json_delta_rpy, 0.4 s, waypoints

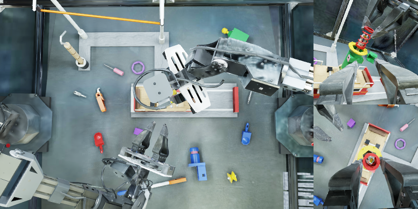R 83 -15 232, -19 41 -89, 90 44 2, 26. L -5 10 199, 95 -31 -1, -27 -82 51, 26. Camera -3 4 857, 8 2 -100, 1 -100 -2

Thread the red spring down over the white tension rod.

{"right": {"position": {"x": 0.7, "y": 2.2, "z": -0.4}, "rotation": {"roll": 0.8, "pitch": -0.9, "yaw": 0.5}, "grip": 0.00}, "left": {"position": {"x": -0.1, "y": -0.2, "z": -0.3}}}
